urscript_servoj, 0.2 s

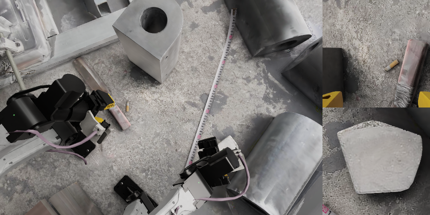R joints -13 75 46 -32 8 16, 297 -263 102, 43 -23 -87, -51 -86 -2, 93. L joints -8 43 51 -70 20 80, 162 96 198, 40 -40 -83, -91 -5 -42, 59. Camera 230 -69 915, 8 7 -99, 68 -74 0
servoj([-0.2284, 1.3148, 0.7945, -0.5566, 0.1333, 0.2841]) # right
rq_move(1) # right
servoj([-0.1312, 0.7439, 0.8899, -1.2221, 0.3549, 1.3941]) # left
rq_move(94) # left

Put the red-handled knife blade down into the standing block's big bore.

rq_move(0) # right
servoj([-0.2694, 0.9102, 0.9003, -1.2066, 0.2239, 1.2782]) # left
rq_move(86) # left
